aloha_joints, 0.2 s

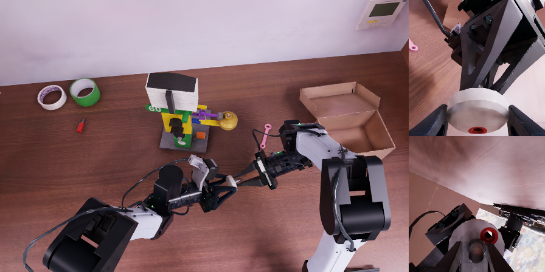R joints -2 109 65 -63 -62 46, 281 -104 111, -12 89 -44, -87 -31 -38, 21. L joints -36 105 32 52 40 -14, 273 -73 109, 22 -94 -25, -84 -31 44, 45. Camera -1 1 919, 47 -3 -88, -9 -100 -2
[-0.621, 1.826, 0.562, 0.915, 0.707, -0.236, 0.48, -0.029, 1.898, 1.129, -1.101, -1.086, 0.800, 0.22]

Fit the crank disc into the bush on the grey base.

[-0.618, 1.818, 0.560, 0.912, 0.709, -0.233, 0.00, -0.060, 1.917, 1.164, -1.175, -1.077, 0.735, 0.22]
